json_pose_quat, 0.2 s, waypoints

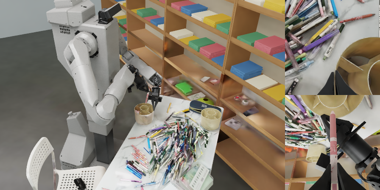R 363 30 262, 50 28 -82, -48 88 0, 9. L 413 34 110, 13 -70 -70, -97 -23 5, 2. Camera 895 -1512 1341, -28 77 -56, 94 35 0
{"right": {"position": [0.363, 0.030, 0.262], "rotation": [0.288, -0.235, 0.925, 0.075], "gripper": 0.009}, "left": {"position": [0.413, 0.034, 0.110], "rotation": [0.257, 0.729, -0.567, 0.286], "gripper": 0.002}}

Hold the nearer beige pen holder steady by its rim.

{"right": {"position": [0.363, 0.030, 0.212], "rotation": [0.288, -0.236, 0.925, 0.075], "gripper": 0.000}, "left": {"rotation": [0.258, 0.727, -0.568, 0.287], "gripper": 0.000}}
